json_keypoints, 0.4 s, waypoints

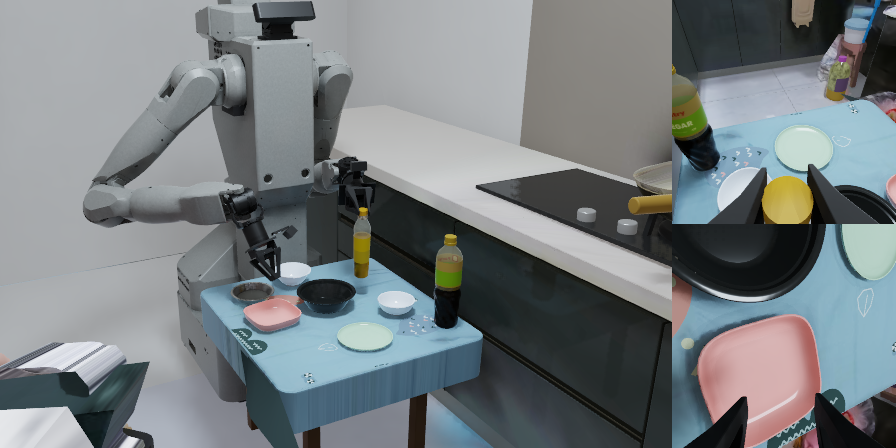R 400 -160 113, 50 20 -84, 87 -9 49, 41. L 425 93 256, 92 -29 -26, -30 -95 0, 25. Camera 1974 -814 875, -83 44 -34, 47 88 0
{"right": {"points": [339.6, -184.1, 213.8, 373.4, -157.4, 97.7, 425.9, -162.9, 127.6]}, "left": {"points": [314.2, 128.0, 287.7, 417.7, 71.4, 255.9, 431.4, 114.7, 256.0]}}

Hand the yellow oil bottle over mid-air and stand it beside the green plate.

{"right": {"points": [373.3, -172.3, 230.4, 414.7, -87.4, 145.4, 480.3, -123.7, 182.2]}, "left": {"points": [377.2, 102.5, 322.9, 480.3, 47.4, 294.2, 488.2, 65.8, 294.3]}}
